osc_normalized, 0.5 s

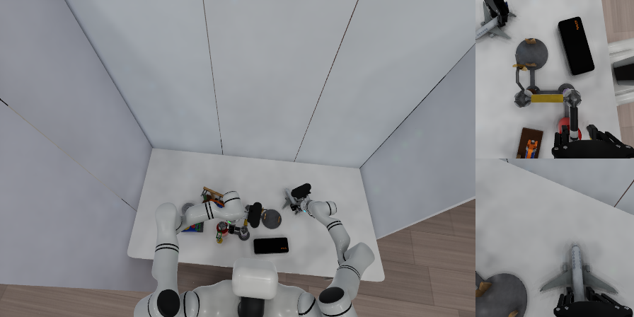R 451 -255 18, 35 17 -92, 45 -89 1, 29. L 307 57 153, 0 2 -100, -98 20 0, 42. Camera 27 21 1349, 46 1 -89, 1 -100 -1

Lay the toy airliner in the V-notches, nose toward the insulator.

[0.000, 0.002, 0.000, 0.000, -0.001, 0.013, 1.00, 0.000, -0.002, 0.000, 0.000, 0.000, 0.000, -0.36]
